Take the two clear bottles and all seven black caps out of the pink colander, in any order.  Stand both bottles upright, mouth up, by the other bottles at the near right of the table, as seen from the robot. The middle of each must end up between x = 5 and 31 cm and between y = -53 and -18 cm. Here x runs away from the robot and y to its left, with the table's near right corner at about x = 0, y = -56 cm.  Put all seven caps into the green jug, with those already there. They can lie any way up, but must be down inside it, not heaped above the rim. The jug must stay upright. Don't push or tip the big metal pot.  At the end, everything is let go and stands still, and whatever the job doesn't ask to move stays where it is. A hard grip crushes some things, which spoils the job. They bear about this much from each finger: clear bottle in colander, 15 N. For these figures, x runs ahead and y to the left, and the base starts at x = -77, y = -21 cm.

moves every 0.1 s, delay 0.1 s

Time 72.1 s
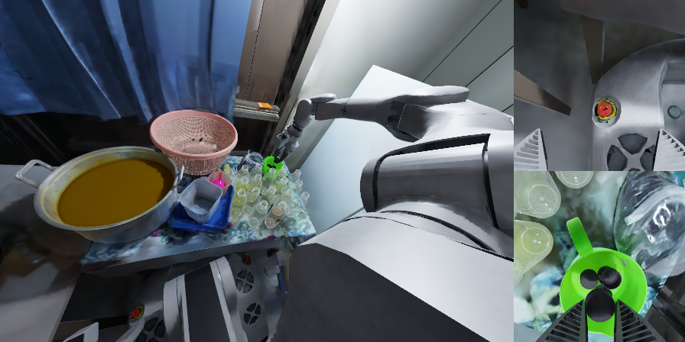C545 R566628408497599513435488575030e602517324 L439689232486594531590499545119e476559144 E470550

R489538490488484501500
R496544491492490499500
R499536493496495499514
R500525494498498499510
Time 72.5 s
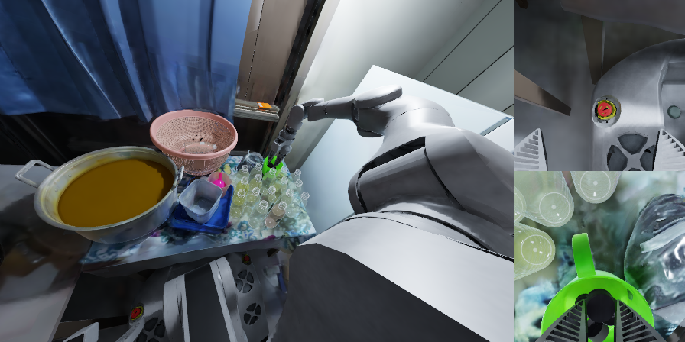C545 R561640406494600500423496563033e590523334 L439689232486594531590499545119e476559144 E470550

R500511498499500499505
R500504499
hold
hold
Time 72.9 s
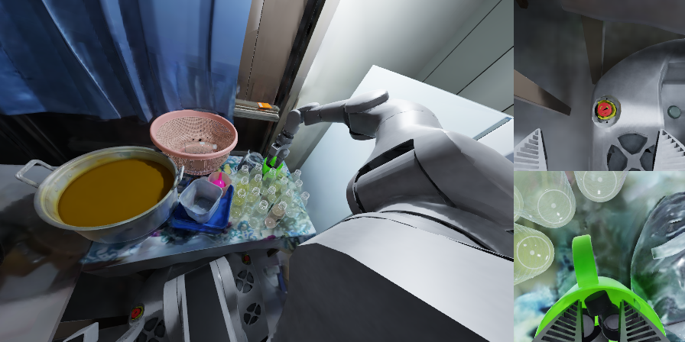C545 R560645405495600498422497562040e588526335 L439689232486594531590499545119e476559144 E470550

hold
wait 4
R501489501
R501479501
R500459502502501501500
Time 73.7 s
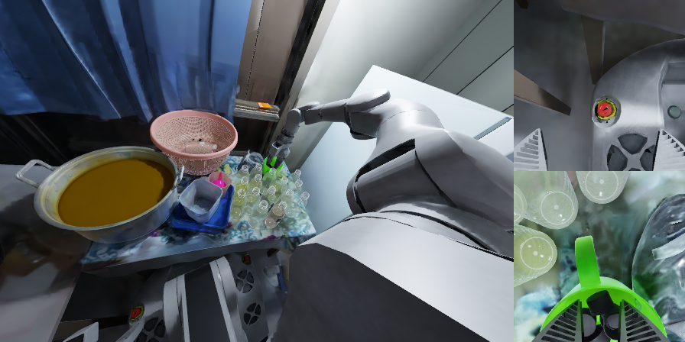C545 R561643405495600498422498562040e589524334 L439689232486594531590499545119e476559144 E470550

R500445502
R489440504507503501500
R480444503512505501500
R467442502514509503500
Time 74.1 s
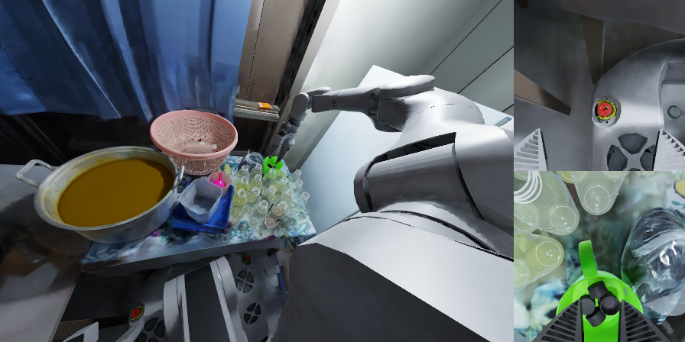C545 R559624404496600503424495565040e596515329 L439689232486594531590499545119e476559144 E470550

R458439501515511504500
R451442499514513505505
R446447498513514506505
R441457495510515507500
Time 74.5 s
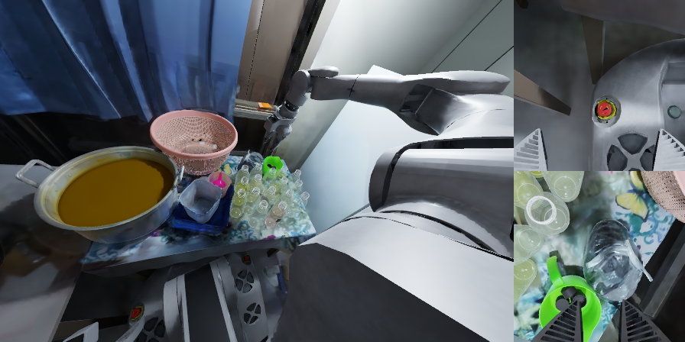C545 R542603403493597522436478574043e603508322 L439689232486594531590499545119e476559144 E470550

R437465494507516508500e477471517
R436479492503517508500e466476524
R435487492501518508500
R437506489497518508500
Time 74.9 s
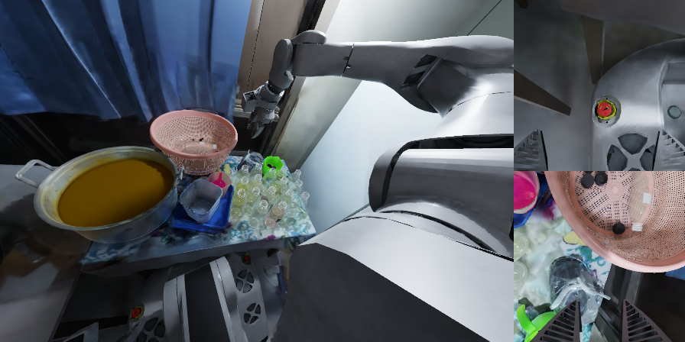C545 R514588401486593533461464585044e594501328 L439689232486594531590499545119e476559144 E470550

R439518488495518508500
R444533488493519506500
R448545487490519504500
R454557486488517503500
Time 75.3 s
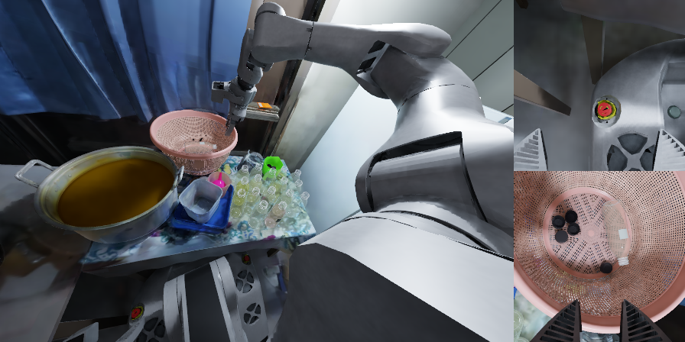C545 R488592397482594530490468594044e573504339 L439689232486594531590499545119e476559144 E470550

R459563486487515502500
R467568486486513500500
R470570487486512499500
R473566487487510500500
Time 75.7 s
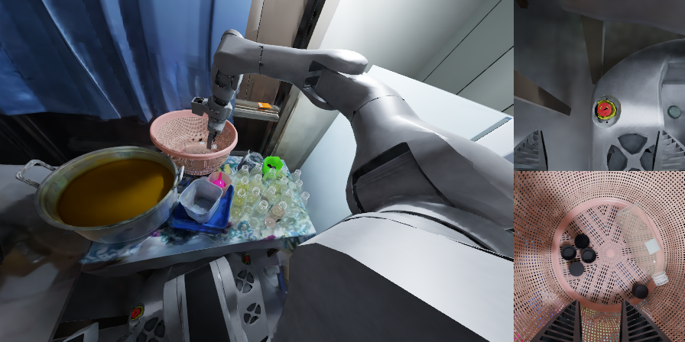C545 R472615393485597517512485598044e551520344 L439689232486594531590499545119e476559144 E470550

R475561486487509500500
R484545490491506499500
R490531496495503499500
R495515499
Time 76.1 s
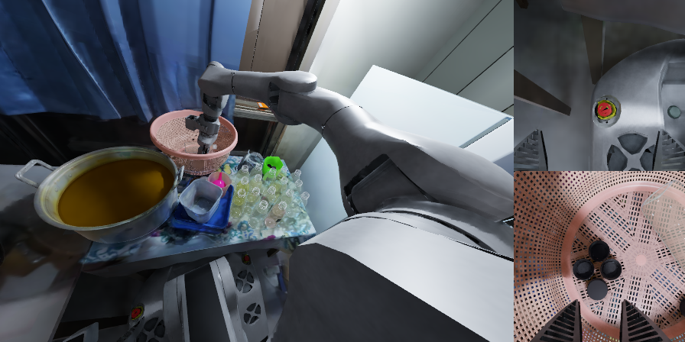C545 R464636388486599503524501597044e535532340 L439689232486594531590499545119e476559144 E470550

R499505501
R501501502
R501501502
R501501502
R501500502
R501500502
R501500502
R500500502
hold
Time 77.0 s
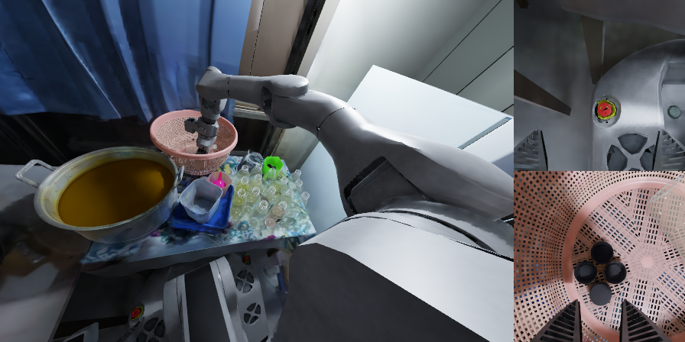C545 R463638388486599501524502597044e532534339 L439689232486594531590499545119e476559144 E470550

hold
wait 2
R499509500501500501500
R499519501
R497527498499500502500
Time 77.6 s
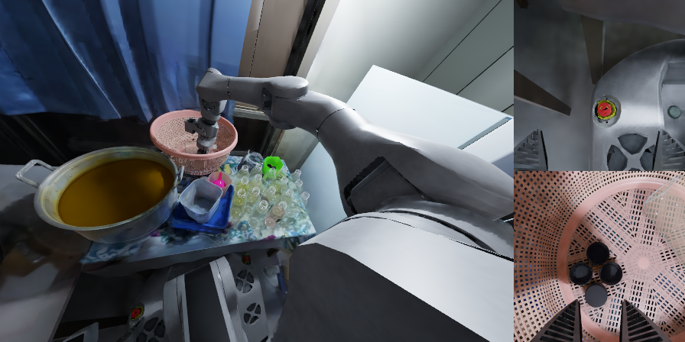C545 R463640389486599503524500597044e532535339 L439689232486594531590499545119e476559144 E470550

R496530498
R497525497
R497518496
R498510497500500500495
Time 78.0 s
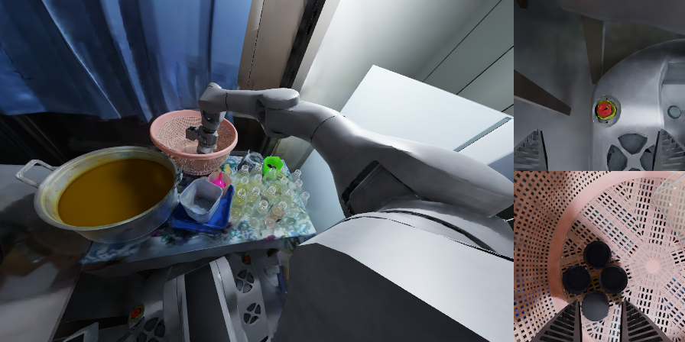C545 R462650389484599503524501597044e530541337 L439689232486594531590499545119e476559144 E470550

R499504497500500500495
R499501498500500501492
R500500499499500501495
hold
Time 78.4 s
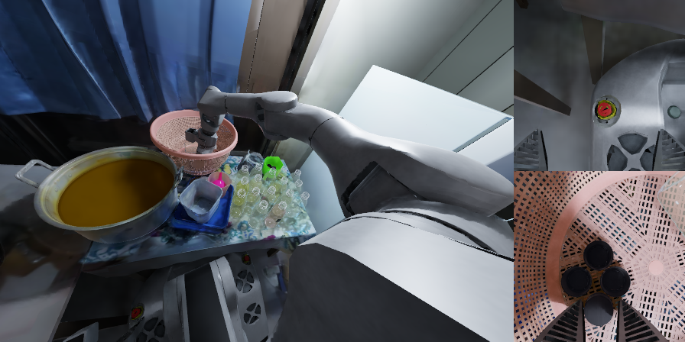C545 R461652389484599503523500597035e530542336 L439689232486594531590499545119e476559144 E470550

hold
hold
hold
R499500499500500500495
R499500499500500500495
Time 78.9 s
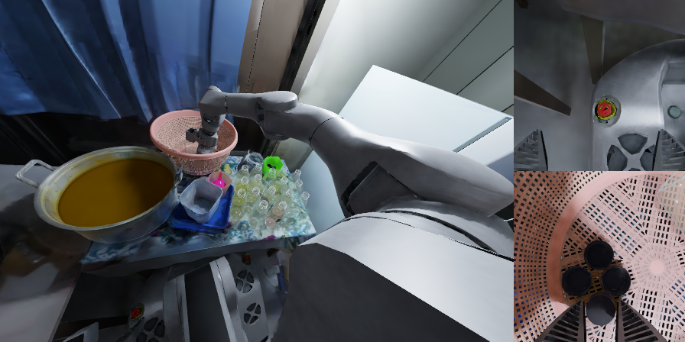C545 R462652389484599503524501597033e530542336 L439689232486594531590499545119e476559144 E470550

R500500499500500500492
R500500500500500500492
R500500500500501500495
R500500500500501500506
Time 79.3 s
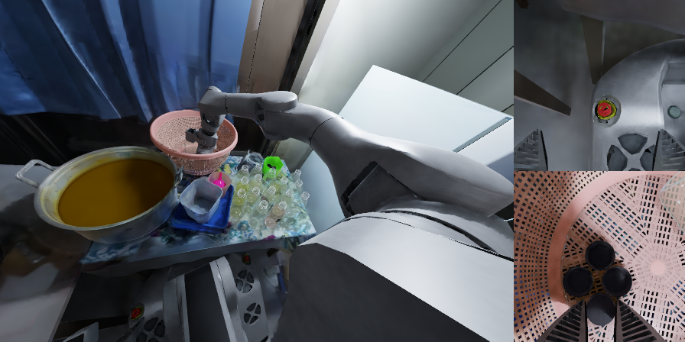C545 R461652389484599503523501597030e530542336 L439689232486594531590499545119e476559144 E470550

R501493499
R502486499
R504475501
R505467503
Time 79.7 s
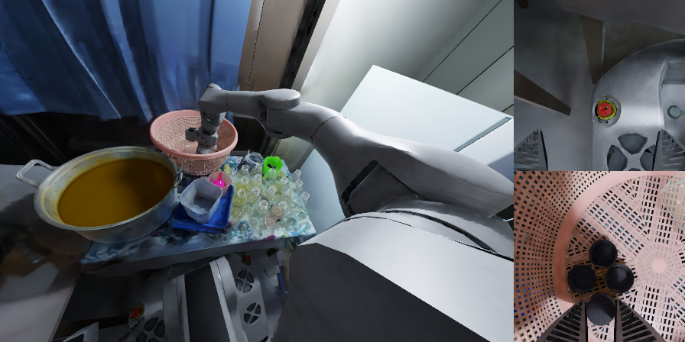C545 R462649387484599502524502597030e532540337 L439689232486594531590499545119e476559144 E470550

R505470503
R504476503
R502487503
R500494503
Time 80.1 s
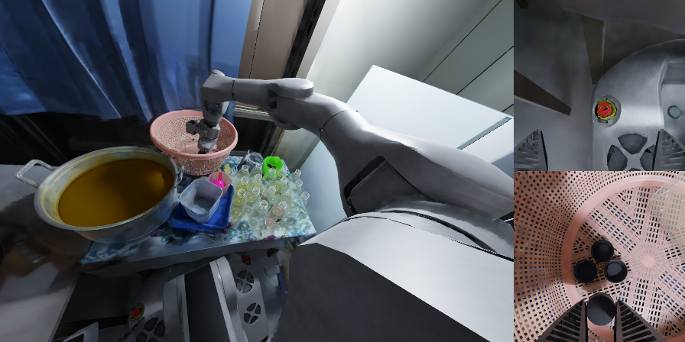C545 R464639387484599502524501597030e535535340 L439689232486594531590499545119e476559144 E470550

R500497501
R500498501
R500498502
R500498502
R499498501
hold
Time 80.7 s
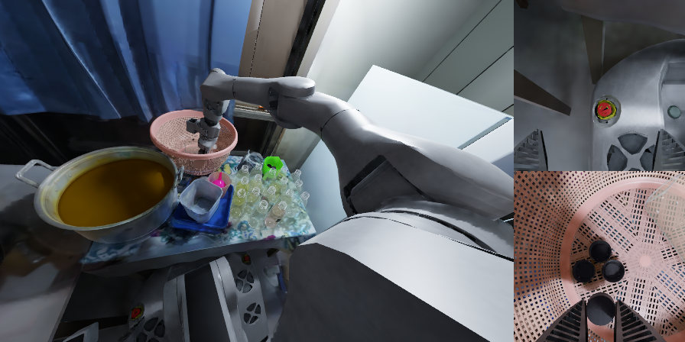C545 R464639388484599503524501597030e536534340 L439689232486594531590499545119e476559144 E470550

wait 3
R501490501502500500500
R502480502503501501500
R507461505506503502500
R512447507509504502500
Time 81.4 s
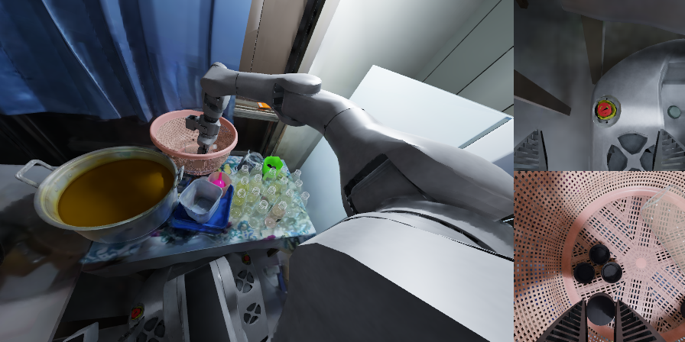C545 R463632388483598506525498597030e539531342 L439689232486594531590499545119e476559144 E470550

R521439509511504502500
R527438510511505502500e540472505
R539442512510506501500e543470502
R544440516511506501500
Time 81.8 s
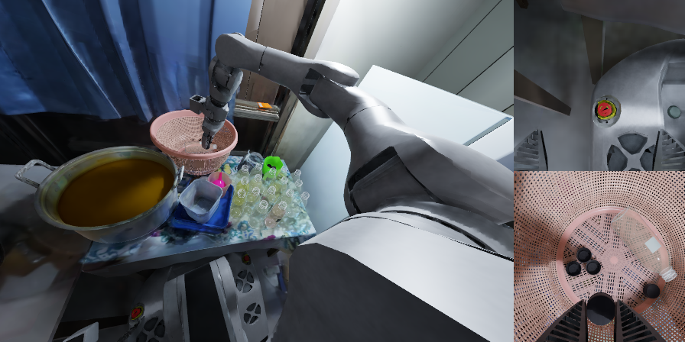C545 R471609390480596521532486594030e554523344 L439689232486594531590499545119e476559144 E470550

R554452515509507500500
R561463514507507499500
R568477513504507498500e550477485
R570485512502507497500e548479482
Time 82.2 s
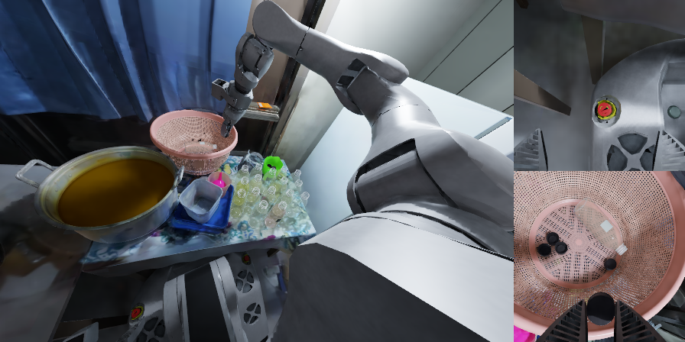C545 R493592395484593532540477589030e572514341 L439689232486594531590499545119e476559144 E470550

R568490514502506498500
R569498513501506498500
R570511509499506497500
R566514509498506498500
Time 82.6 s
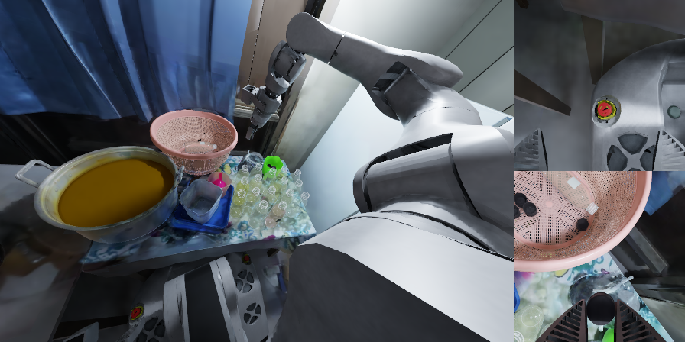C545 R521592399491594533546474585030e589510334 L439689232486594531590499545119e476559144 E470550

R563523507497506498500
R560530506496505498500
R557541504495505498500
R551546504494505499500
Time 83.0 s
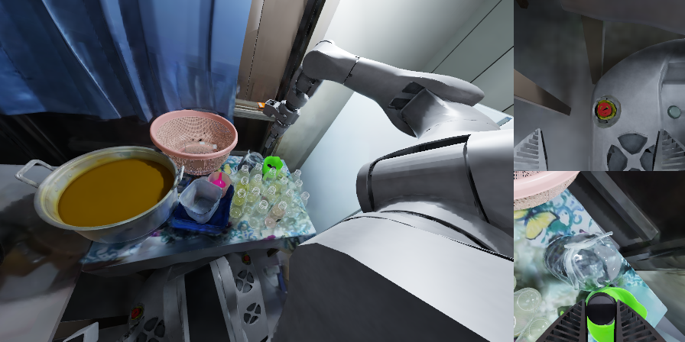C545 R547602402497596529551476583030e600515326 L439689232486594531590499545119e476559144 E470550

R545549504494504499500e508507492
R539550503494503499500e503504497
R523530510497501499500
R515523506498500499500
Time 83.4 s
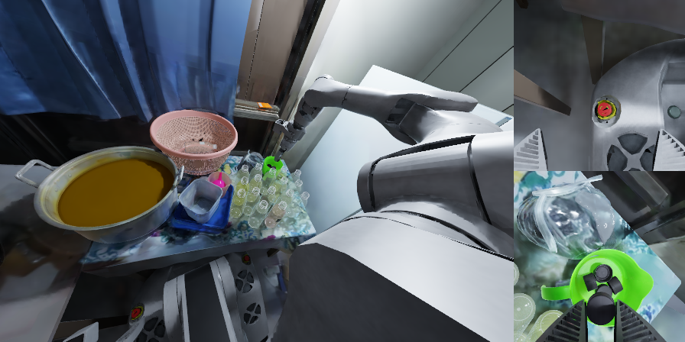C545 R564621403500598521556483581030e604519323 L439689232486594531590499545119e476559144 E470550

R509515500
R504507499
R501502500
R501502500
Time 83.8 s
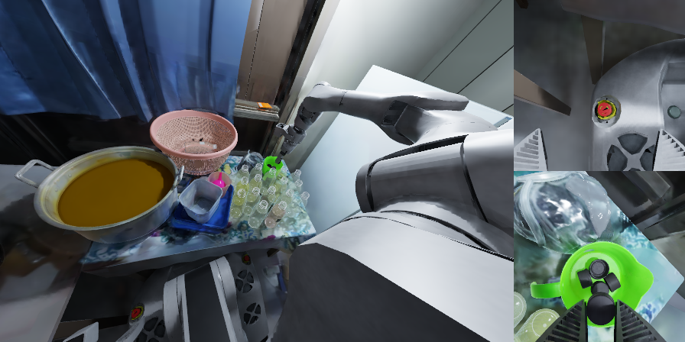C545 R567626404501598520556483581030e603519324 L439689232486594531590499545119e476559144 E470550

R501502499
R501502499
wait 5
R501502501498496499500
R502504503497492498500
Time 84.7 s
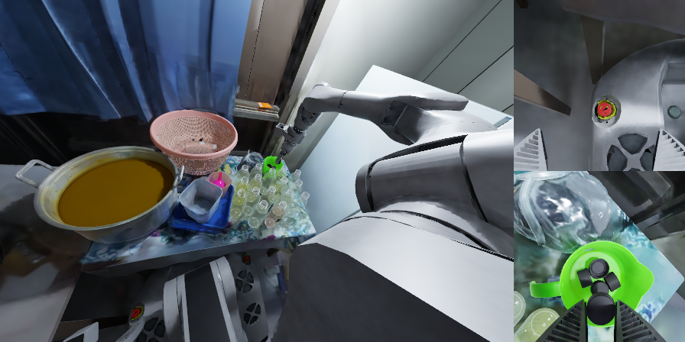C545 R567627404501598519554484582030e602519324 L439689232486594531590499545119e476559144 E470550

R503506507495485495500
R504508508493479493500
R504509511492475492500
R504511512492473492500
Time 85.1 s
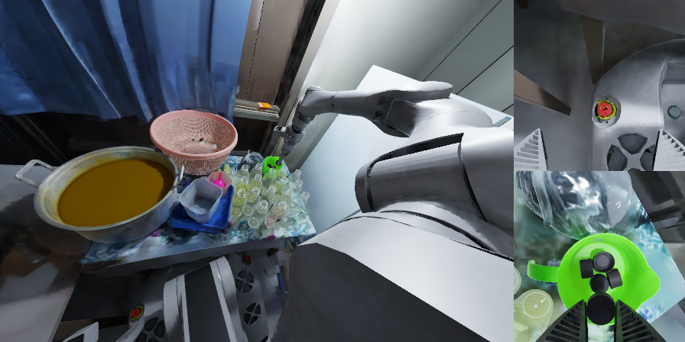C545 R570630405505599510532488594030e598517328 L439689232486594531590499545119e476559144 E470550

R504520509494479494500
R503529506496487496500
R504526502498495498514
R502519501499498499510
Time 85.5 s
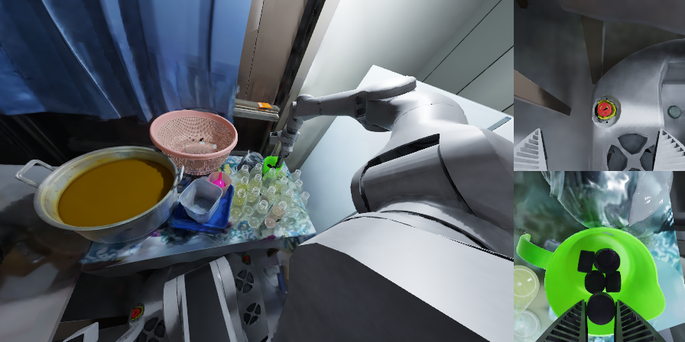C545 R572638408511599505507495600033e591519333 L439689232486594531590499545119e476559144 E470550

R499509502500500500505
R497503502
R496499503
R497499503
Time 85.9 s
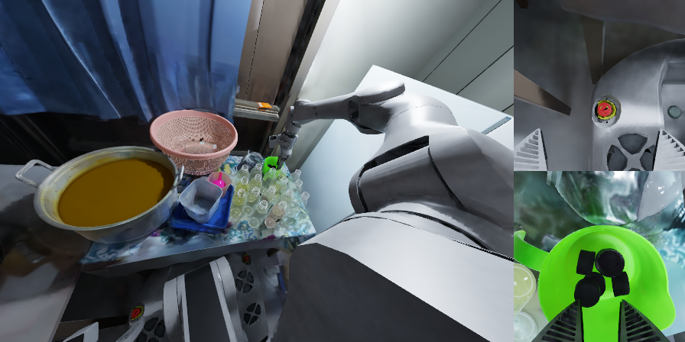C545 R573642408512599504506496600040e589521334 L439689232486594531590499545119e476559144 E470550

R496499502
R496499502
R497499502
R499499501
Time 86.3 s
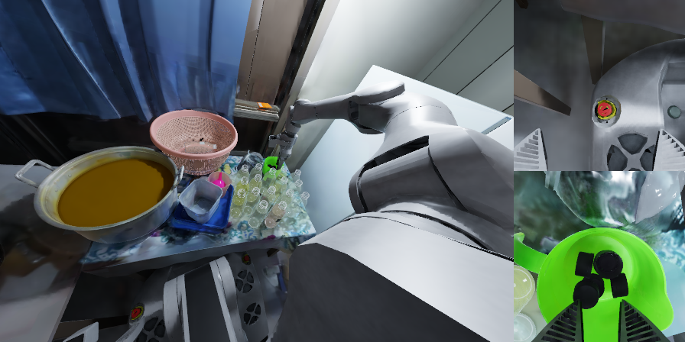C545 R573642409511599504506495600040e589521334 L439689232486594531590499545119e476559144 E470550

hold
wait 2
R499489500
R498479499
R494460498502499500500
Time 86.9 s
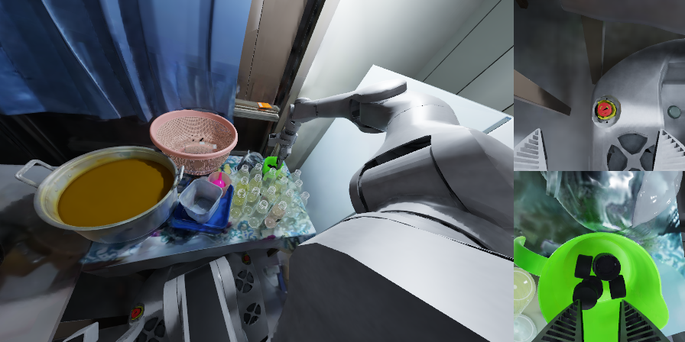C545 R572639409511599504506495600040e590519334 L439689232486594531590499545119e476559144 E470550

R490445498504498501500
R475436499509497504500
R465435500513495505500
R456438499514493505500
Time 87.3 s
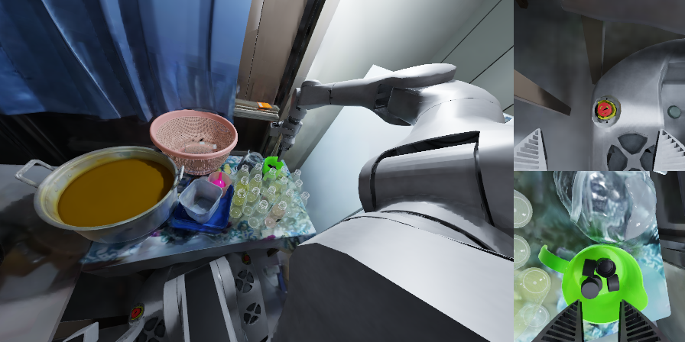C545 R565620407508599512503488599040e596510329 L439689232486594531590499545119e476559144 E470550

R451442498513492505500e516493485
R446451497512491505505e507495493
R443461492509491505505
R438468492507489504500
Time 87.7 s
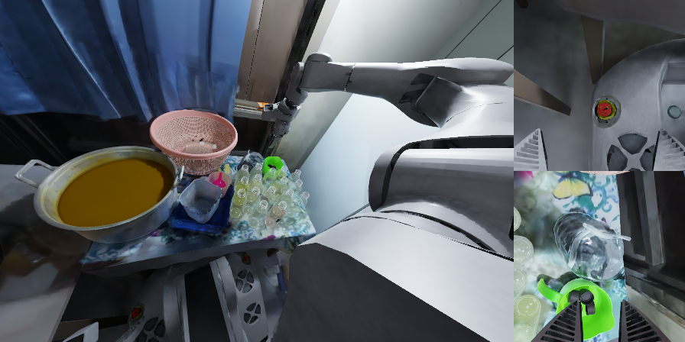C545 R544598406498596529493471595043e601505325 L439689232486594531590499545119e476559144 E470550

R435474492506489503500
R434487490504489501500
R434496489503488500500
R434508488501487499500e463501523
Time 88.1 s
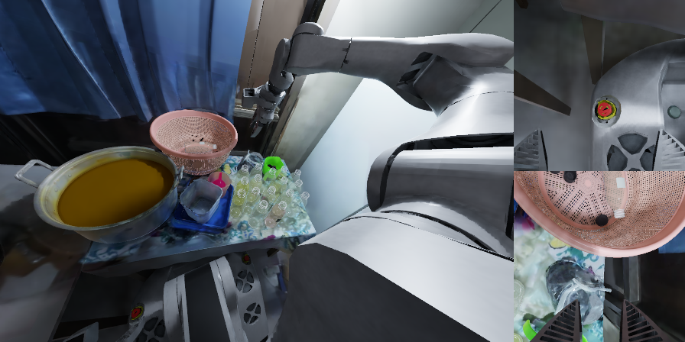C545 R516588403488592536481462590044e593500330 L439689232486594531590499545119e476559144 E470550

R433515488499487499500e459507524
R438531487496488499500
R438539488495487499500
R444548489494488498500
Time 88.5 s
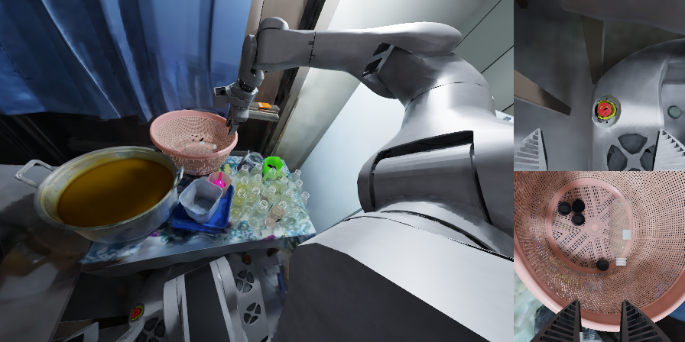C545 R489593400481593533465463586044e577502338 L439689232486594531590499545119e476559144 E470550

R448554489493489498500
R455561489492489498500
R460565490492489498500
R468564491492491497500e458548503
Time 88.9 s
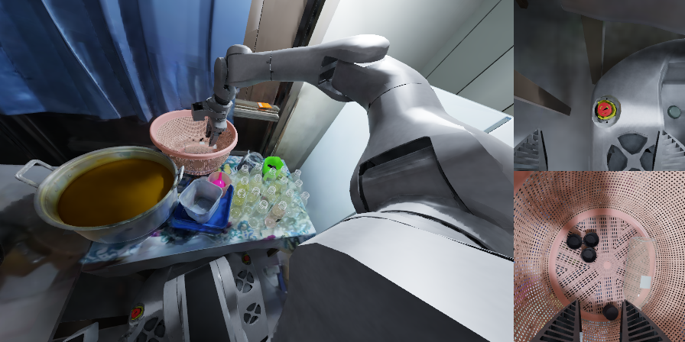C545 R469613397479595521452471583044e559512343 L439689232486594531590499545119e476559144 E470550

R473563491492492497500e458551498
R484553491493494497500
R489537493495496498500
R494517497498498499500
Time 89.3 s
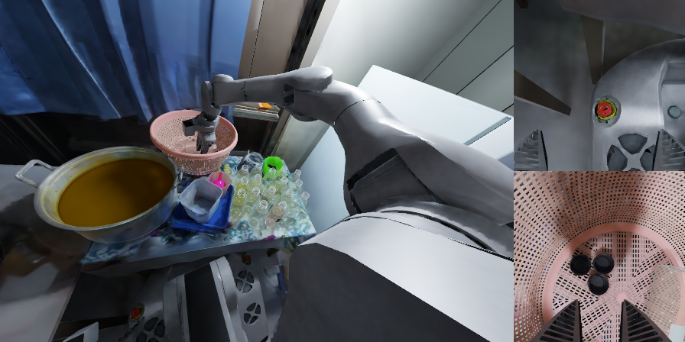C545 R459634395480597510444480581044e545527343 L439689232486594531590499545119e476559144 E470550

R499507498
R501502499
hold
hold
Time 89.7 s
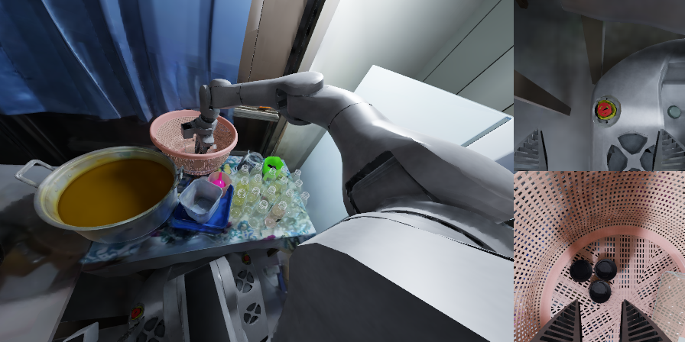C545 R458637395480598509443481580044e543530342 L439689232486594531590499545119e476559144 E470550

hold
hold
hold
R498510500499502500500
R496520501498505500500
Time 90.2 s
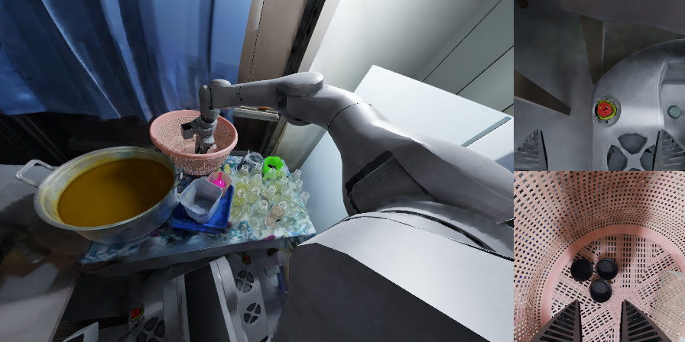C545 R458638395480598509443481580044e542531342 L439689232486594531590499545119e476559144 E470550

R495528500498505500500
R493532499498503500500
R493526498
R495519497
